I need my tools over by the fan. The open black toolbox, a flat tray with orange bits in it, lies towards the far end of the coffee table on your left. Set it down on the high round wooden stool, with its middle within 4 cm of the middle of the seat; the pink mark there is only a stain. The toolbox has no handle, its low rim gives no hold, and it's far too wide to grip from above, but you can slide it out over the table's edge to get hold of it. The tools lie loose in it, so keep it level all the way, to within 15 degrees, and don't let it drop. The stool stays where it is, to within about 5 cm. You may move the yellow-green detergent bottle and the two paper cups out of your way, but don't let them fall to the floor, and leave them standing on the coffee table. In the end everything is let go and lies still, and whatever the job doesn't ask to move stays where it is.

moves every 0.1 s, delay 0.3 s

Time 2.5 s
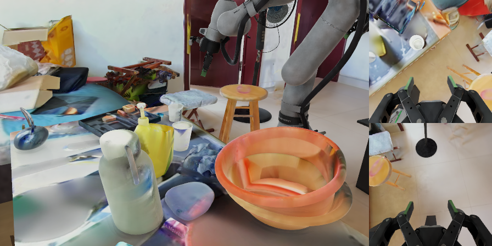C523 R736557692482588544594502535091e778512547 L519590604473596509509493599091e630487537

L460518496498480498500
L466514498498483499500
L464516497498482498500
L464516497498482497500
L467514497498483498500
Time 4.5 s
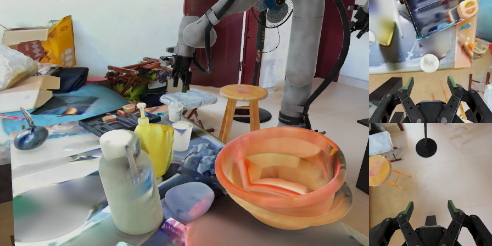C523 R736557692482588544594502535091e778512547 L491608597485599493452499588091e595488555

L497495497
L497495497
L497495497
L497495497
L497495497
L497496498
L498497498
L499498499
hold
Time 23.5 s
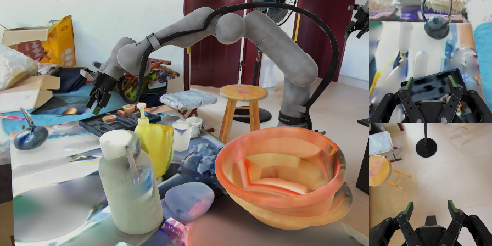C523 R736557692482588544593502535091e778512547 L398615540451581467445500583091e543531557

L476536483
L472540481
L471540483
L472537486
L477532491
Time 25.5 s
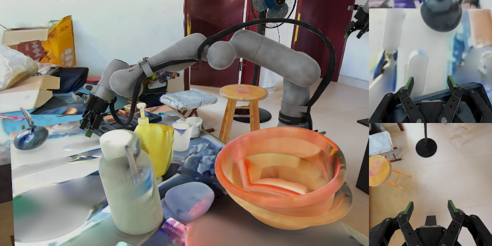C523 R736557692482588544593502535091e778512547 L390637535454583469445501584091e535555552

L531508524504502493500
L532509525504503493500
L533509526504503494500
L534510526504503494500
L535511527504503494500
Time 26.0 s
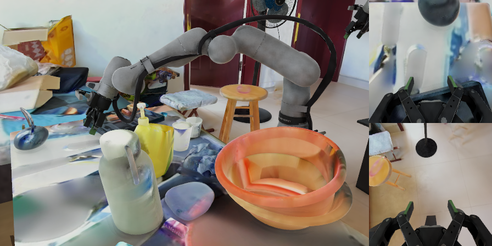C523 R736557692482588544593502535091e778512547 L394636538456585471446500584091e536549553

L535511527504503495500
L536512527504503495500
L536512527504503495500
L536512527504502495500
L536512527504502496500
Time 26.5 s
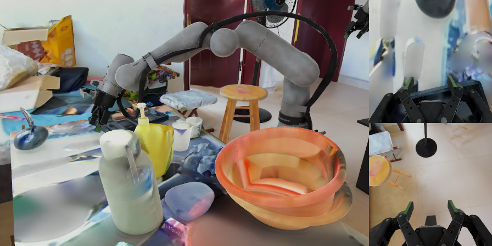C523 R736557692482588544593502535091e778512547 L399636543458587473448501585091e538543556

L536512527504502496500
L537512526504502496500
L537511526503502496500
L537511526503502496500
L537510526503502496500
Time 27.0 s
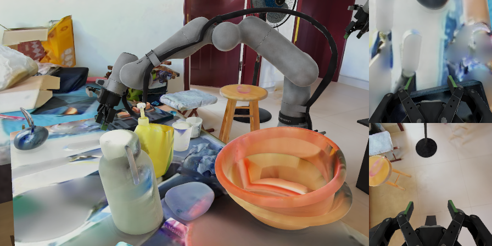C523 R736557692482588544593502535091e778512547 L404636549460588475449501586091e540538558

L537510525503502496500
L536509524503502496500
L536509524503502496500
L537510525503502496500
L537510525503502496500
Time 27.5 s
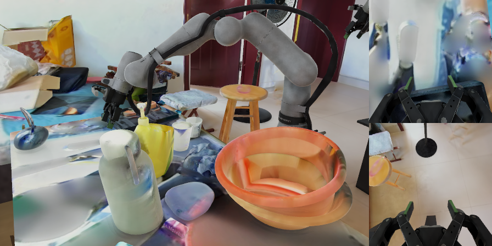C523 R736557692482588544593502535091e778512547 L410636554461589477451501587091e542533560

L537510525503502496500
L537509525503502497500
L538509525503502497500
L538509526503502497500
L538508525503501497500
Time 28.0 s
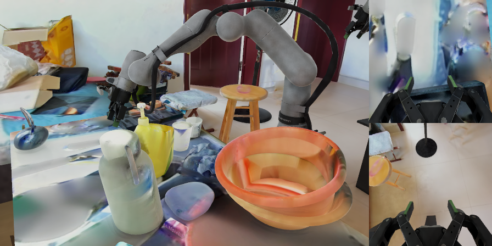C523 R736557692482588544593502535091e778512547 L415637559463590478452501588091e545529562

L537508525503501497500
L536507524503501497500
L536507524503501497500
L536506524503500497500
L537506524503500497500
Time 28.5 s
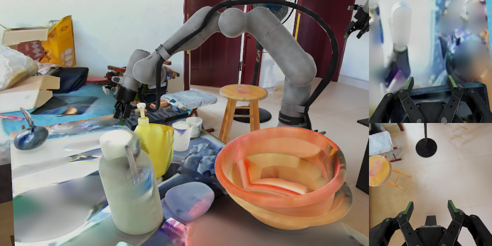C523 R736557692482588544593502535091e778512547 L421637564465591480453501588091e547525563

L537506524503500497500
L537506524502500497500
L538506524502500497500
L538507523502500497500
L538507522502500497500
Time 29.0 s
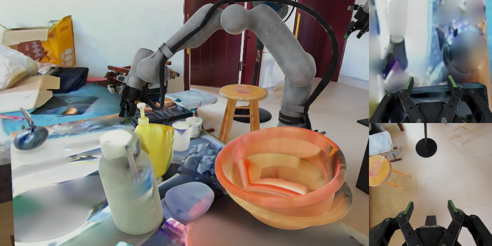C523 R736557692482588544593502535091e778512547 L426637569466592481454501589091e550522565

L536506520502500497500
L533506517
L531505516
L530505515
L530505515
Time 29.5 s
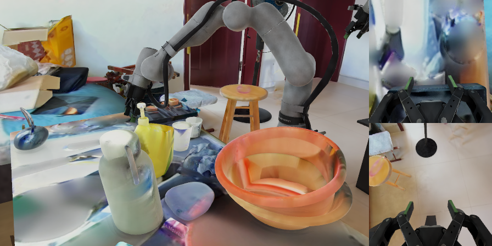C523 R736557692482588544593502535091e778512547 L432637574468593483454500589091e552519567

L529506514
L528506513
L527506513
L525507511
L524507510
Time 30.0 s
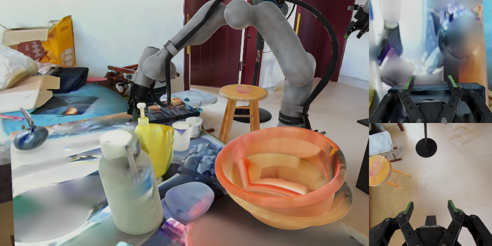C523 R736557692482588544593502535091e778512547 L435637577468593483454500589091e554518568

L522507509
L522507508
L521507508
L521507508
L521507508
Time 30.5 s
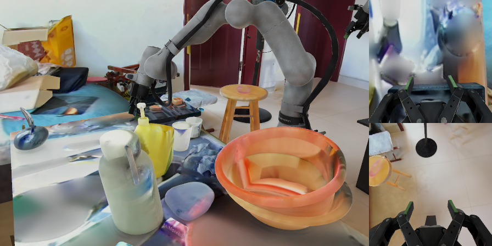C523 R736557692482588544593502535091e778512547 L436637578468593483454500589091e555517568

L521507508
L521507508
L520507507
L516507505
L511506502
L507504500
L504504498
L504504498
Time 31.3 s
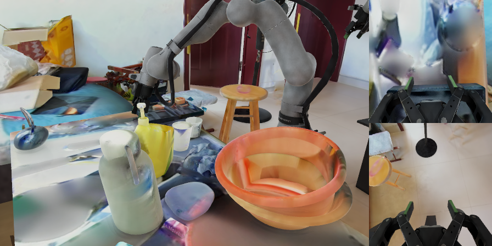C523 R736557692482588544593502535091e778512547 L440638580469594483454500589091e556515569

L503504498
L503504498
L503504498
L503504498
L503504498
L503504498
L503504498
L502503498
L502503498
L501502499
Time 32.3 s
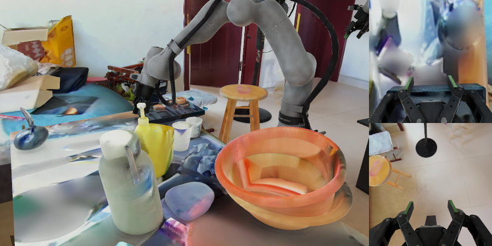C523 R736557692482588544593502535091e778512547 L441638580469594484454500589091e556515569

L501502499
L500501499
L500501499
L500501499
L500501499
L500501499
L500501499
L500501499
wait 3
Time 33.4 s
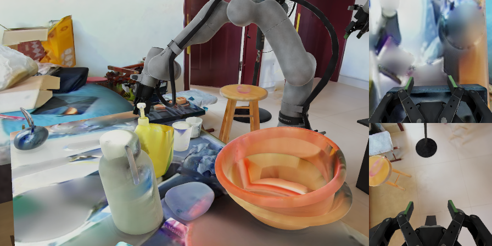C523 R736557692482588544593502535091e778512547 L441638580469594484454500589091e556515568

L498493498
L497486497499501499500
L493466495496503500500
L489446493494504500500
L494437496490507502500
L500436499487509504500
L514450505483512505500
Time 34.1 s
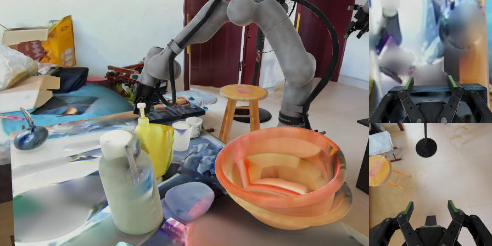C523 R736557692482588544593502535091e778512547 L442637580470594483454501589091e557514568

L528466509481512506500
L527478507485508505500
L531483507485508505500
L531482506484509506500
L524480502486507506500
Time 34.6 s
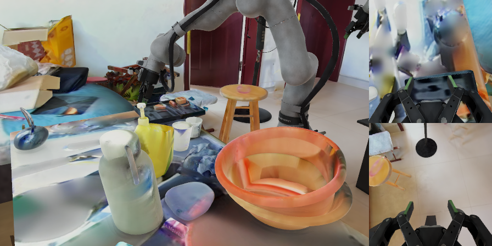C523 R736557692482588544593502535091e778512547 L447622583464589472467516593091e566506570

L526478506486507506500
L528477508485508507500
L522477505487507506500
L525477508486508507500
L527477509485509507500
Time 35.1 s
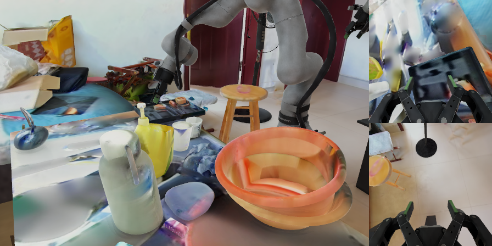C523 R736557692482588544593502535091e778512547 L460621588456581461478533592091e576501574

L521478507487507507500
L524478510487507507500
L526477511485508507500
L520477508488507506500
L523477511487508507500
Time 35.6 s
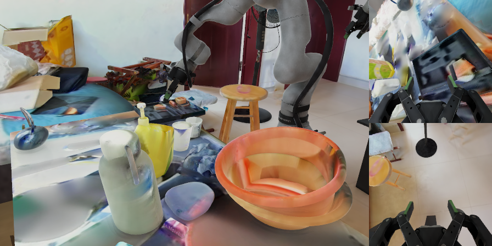C523 R736557692482588544593502535091e778512547 L474620594447571453488549587091e584497576

L526477513486509507500
L521479511488508507500
L525479515487508507500
L527479516485509507500
L521479514488507506500
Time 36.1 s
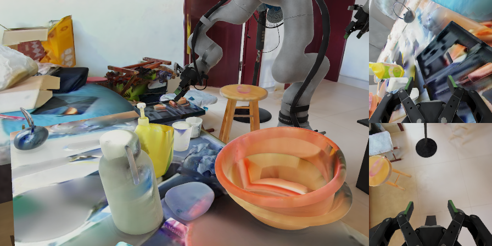C523 R736557692482588544593502535091e778512547 L486617598438559448496564577091e591495577

L524480516487509507500
L526479517486509507500
L521480514488508506500
L525481517487509506500
L527481519485509507500
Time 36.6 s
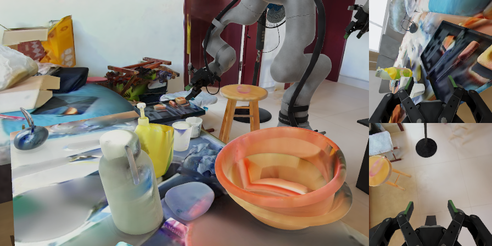C523 R736557692482588544593502535091e778512547 L499615603429546447502577564091e596494579

L522481516487508506500
L525485519485509506500
L527488520483511506500
L518490516486508505500
L515502516484509505500
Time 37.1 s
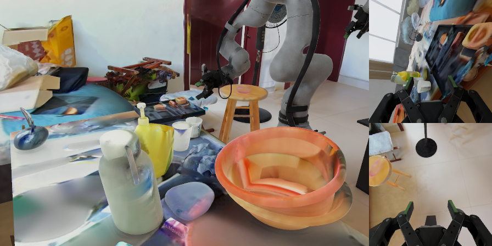C523 R736557692482588544593502535091e778512547 L512613609420532450504587549091e601494581

L512512516481510505500
L506525514479511506500
L503535513479511506500
L499535512482509506500
L495533511485507507500
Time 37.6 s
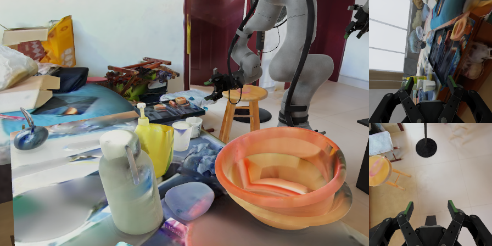C523 R736557692482588544593502535091e778512547 L522614612412520457506594532091e605497587

L492527513488506507500
L491522515491505507500
L491517516493504507500
L491513516494503506500
L492509516495502506500
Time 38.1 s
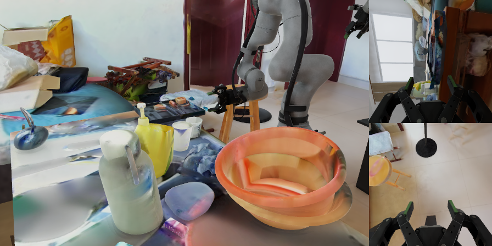C523 R736557692482588544593502535091e778512547 L525628612406510466506599511091e606507601

L492507515496502505500
L492505514497502505500
L492505513497502505500
L492504513497501505500
L492503513498501505500
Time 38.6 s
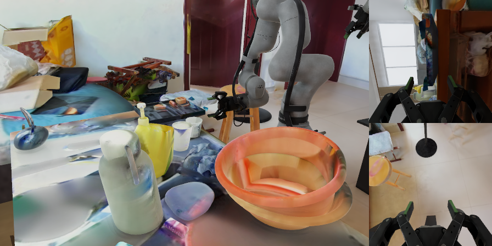C523 R736557692482588544593502535091e778512547 L525634613405506470505600503091e606514608

L492500513499500505500
L492498513499500505500
L492496513500500505500
L492495513500500504500
L492495512500500504500
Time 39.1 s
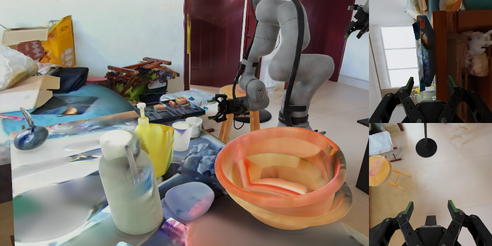C523 R736557692482588544593502535091e778512547 L525637613404504472504600500091e607517611

L492495512500499504500
L492495512500499504500
L492495512500499504500
L492495511500499504500
L492495511500499504500
L493496509500499503500
L494497507500499503500
L494497506500499503500
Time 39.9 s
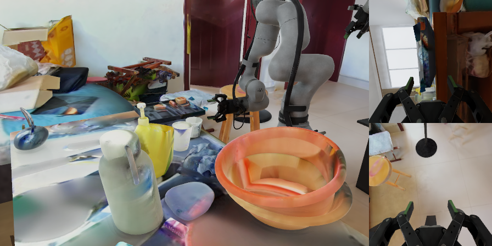C523 R736557692482588544593502535091e778512547 L525637614404503472503600500091e607518611

L494497506500499503500
L494497506
L494496506
L494496506
L495497505
L495497503
L496497502
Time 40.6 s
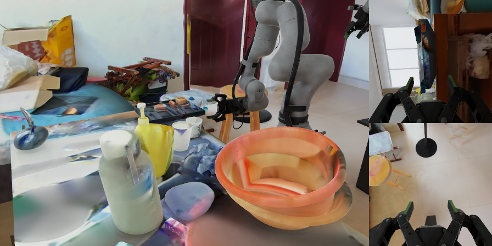C523 R736557692482588544593502535091e778512547 L524637615404502472502600500091e607519612

L496498502
L497498501
L498498501
L498498501
L498498501
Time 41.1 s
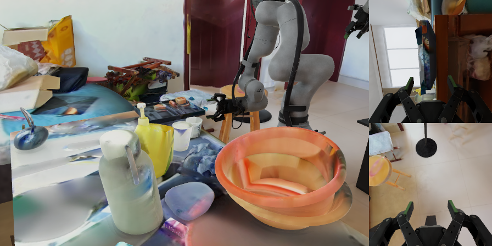C523 R736557692482588544593502535091e778512547 L524637616404501472501600500091e607519612

L498498501
L498498500
L498498500
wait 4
L496500498
L492501497
L480502494
L471504492
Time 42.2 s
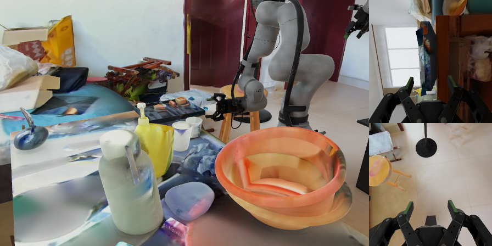C523 R736557692482588544593502535091e778512547 L523636616404500472500600501091e607520612

L474506494
L473509495
L474510496500501496500
L475510497501502496500
L481510498501502496500
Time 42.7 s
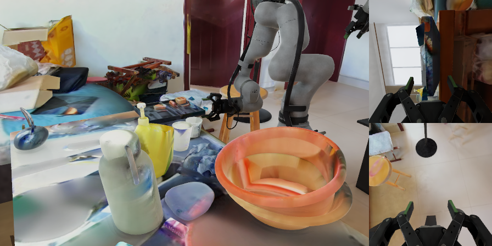C523 R736557692482588544593502535091e778512547 L517635614405497470497600499091e605521613

L483509498501502496500
L486509499501502496500
L486509499501502496500
L486509499501501496500
L486509499501501496500
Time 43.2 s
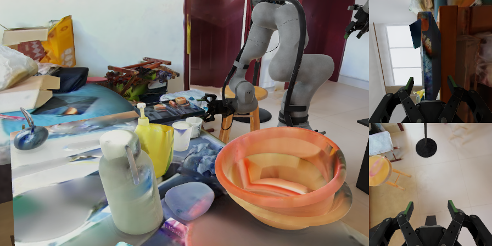C523 R736557692482588544593502535091e778512547 L510635612405497470497600499091e602522613

L486509499501501496500
L486509499501502496500
L489509499501502496460
L492509499501502496460
L495509500501501496460
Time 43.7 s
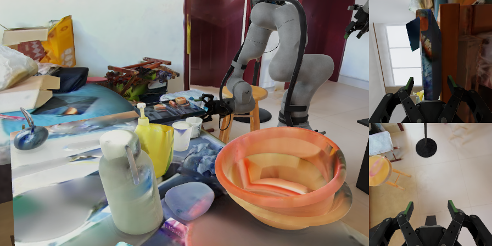C523 R736557692482588544593502535091e778512547 L507635611405497470497600499091e601522613

L496509501501502496460
L496509501501502496460
L495505501501502498460
L494500501501501499460
L494500501501501499460
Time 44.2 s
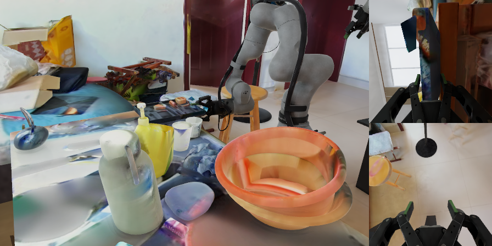C523 R736557692482588544593502535091e778512547 L506637611404498470499600499054e600523613

L494500501501501499460
L494500501
L494500501
L494500501
L494500501
L496500500
hold
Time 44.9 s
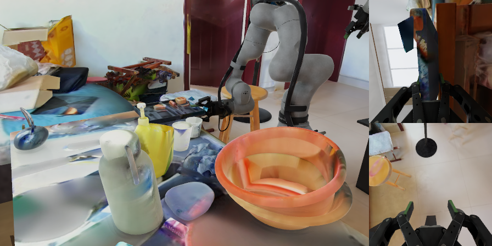C523 R736557692482588544593502535091e778512547 L505637611404499471499600499050e600523613

hold
L503500500
L503500500
L503500500
L503500500
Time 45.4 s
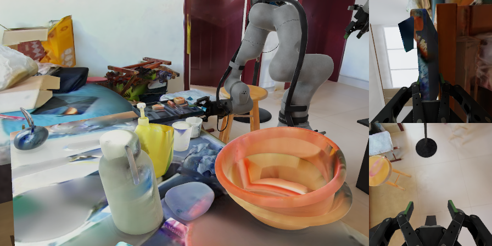C523 R736557692482588544593502535091e778512547 L504637611404499471500600499050e599523613

L503500500
L503500500
L503500500
L503500500
L503500500
L503500500
L503500500
L503500500
L503497500
L503494500
L503485501
L503476501500500501490
L503468501
L503462501498500503490
L501462501497501504490
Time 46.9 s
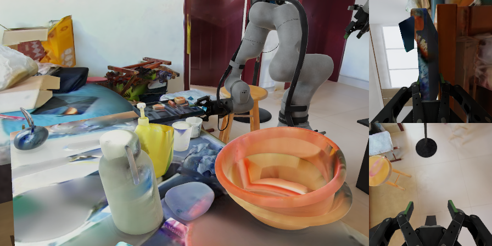C523 R736557692482588544593502535091e778512547 L504637611404501471501600501050e599521612

L500463501496501505490
L498467500495501506490
L496471500495501507490
L494474501494501507490
L494475501494501507490
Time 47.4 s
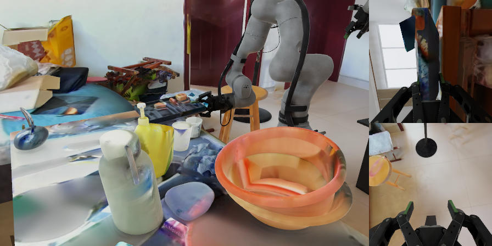C523 R736557692482588544593502535091e778512547 L507632611404505471504600504050e599515607

L493476501494501507490
L493476501494501507490
L493476501494501507490
L493476501494501507490
L493476501494501507490
L493477501494501507490
L494478500495500507490
L494481499497500507490
L495482499497500507490
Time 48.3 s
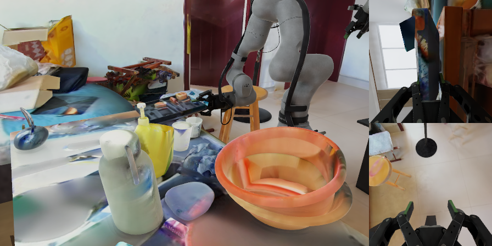C523 R736557692482588544593502535091e778512547 L507630611404505472505600503050e600513606

L495482499498500507490
L495482499498500507490
L494482500498500507490
L494482500498500507490
L494482500498500507490
L494482500498499507490
L494482500498499507490
L495484500498500506490
L496487500499500505490
L496488500499500505490
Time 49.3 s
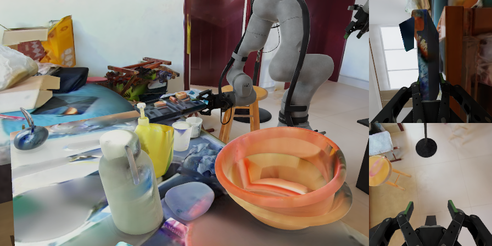C523 R736557692482588544593502535091e778512547 L507629611404504472504600501050e601513606

L496488500499500505490
L496488500499500505490
L496488500499500505490
L496488500499500505490
L497490500499500504490
L498494501
L499498501
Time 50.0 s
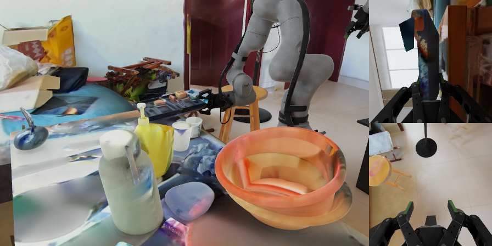C523 R736557692482588544593502535091e778512547 L506627611404501472501600500050e601513606

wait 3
L503497501
L507494502500501500490
L517485505500503500490
L527477508500505500490
L537470510500507500490
L543467512500509499490
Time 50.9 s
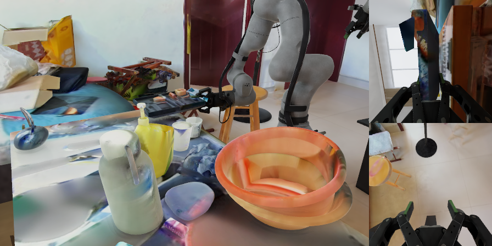C523 R736557692482588544593502535091e778512547 L506625612404498473498600499050e602512605

L547470514500510499490
L548474515500510499490
L538481511500508499490
L538487513500508499490
L539491514500508499490
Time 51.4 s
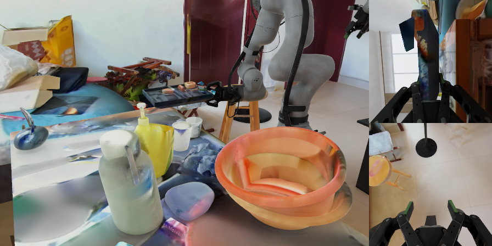C523 R736557692482588544593502535091e778512547 L518616617402497482497600500050e608505599

L537493515500508499490
L541495518500509500490
L544496520500509500490
L545497520500509500490
L547498521501509500490
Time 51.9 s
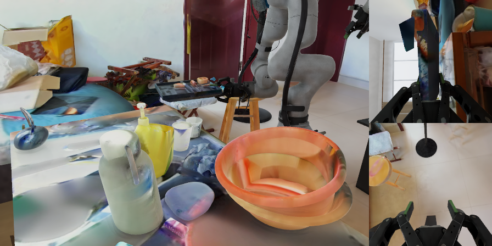C523 R736557692482588544593502535091e778512547 L531612623400498495498600500050e614499593

L547498520501509500490
L546498519501508500490
L546498518501508500490
L546498518501508499490
L545499518501508499490
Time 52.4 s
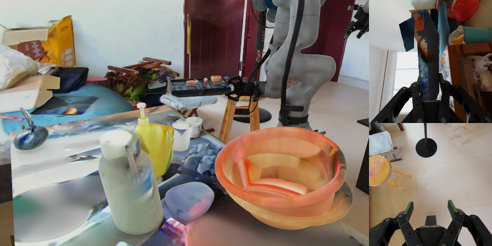C523 R736557692482588544593502535091e778512547 L547612633401498510498600499050e620499591

L545499519501508499490
L546499519501508499490
L545499519501508500490
L546499521501508500490
L547499522501508500490
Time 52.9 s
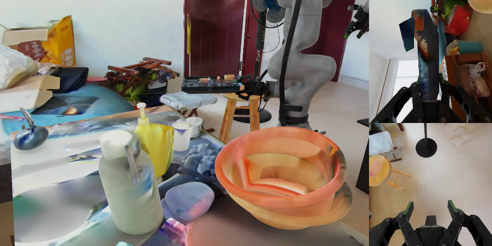C523 R736557692482588544593502535091e778512547 L562613642403498525498600499050e625499591

L546500522501508499490
L546502523500508499490
L547503524500508500490
L546504524499508500490
L547504525499509500490
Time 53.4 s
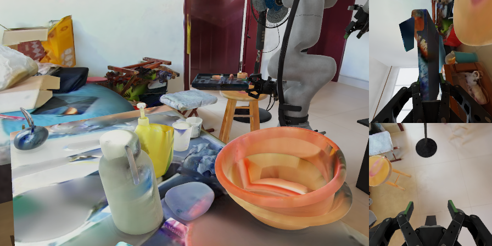C523 R736557692482588544593502535091e778512547 L577612650408498538498600501050e630499589

L548506527499510500490
L547506527500510500490
L548506529500511501490
L549506529500511501490
L549506529500511501490
